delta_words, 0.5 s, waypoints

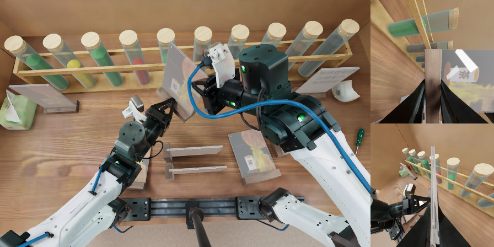R 29 440 240, -67 55 51, 70 24 67, 6. L -44 569 245, 49 21 84, 20 -97 12, 23. Camera 786, 0 95 31, 100 0 0

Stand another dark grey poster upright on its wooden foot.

R left 15 up 16 near 6 tipaway 7 ccw 5 tipright 9 close 6 L right 12 up 2 away 5 tipaway 5 ccw 2 tipright 9 close 23
